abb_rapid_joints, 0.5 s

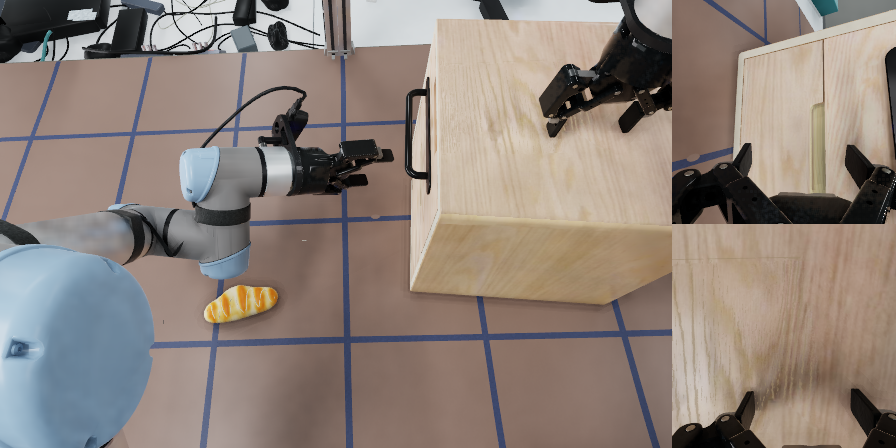R joints 82 -90 91 -92 -91 -9, 514 -318 331, 1 0 -100, 2 -100 0, 88. L joints -98 -126 -112 11 34 -38, 578 -66 155, 27 -87 -42, -5 -45 89, 88. Camera 175 -15 793, 42 4 -91, -1 -100 -5
T_ROB_R: MoveAbsJ [81.5,-89.9,90.9,-92.2,-90.6,-8.6], vmax, fine, tool0;
T_ROB_R: g_MoveTo 88.5;
T_ROB_L: MoveAbsJ [-98.0,-125.6,-112.2,10.9,34.1,-38.5], vmax, fine, tool0;
T_ROB_L: g_MoveTo 88.2;

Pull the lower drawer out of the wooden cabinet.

T_ROB_R: g_MoveTo 88.3;
T_ROB_L: MoveAbsJ [-103.4,-133.6,-111.8,33.2,45.7,-52.4], vmax, fine, tool0;
T_ROB_L: g_MoveTo 88.5;
